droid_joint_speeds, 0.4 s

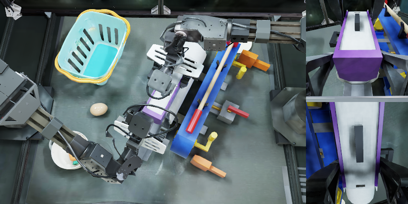R joints -9 16 -6 7 77 -74, 61 -32 152, -12 5 -99, 45 89 -1, 58. L joints -30 29 11 73 84 -127, -32 15 148, 86 -42 -31, -44 -90 -1, 69. Camera -280 9 855, 36 2 -93, 2 -100 -1

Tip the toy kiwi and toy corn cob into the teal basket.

[0.00, 0.00, 0.00, 0.00, 0.00, 0.00, 0.76, 0.06, 0.00, 0.00, 0.03, -0.04, 0.01, 0.00]
